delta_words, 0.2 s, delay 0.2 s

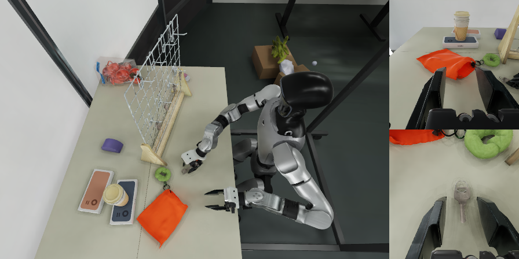R -33 859 311, -56 72 -40, -57 1 82, 36. L 49 742 149, -98 18 0, 0 0 100, 36. Camera 885, 0 85 52, 100 0 0

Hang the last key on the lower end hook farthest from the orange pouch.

R left 7 down 12 near 2 tipleft 1 open 1 L right 0 open 1
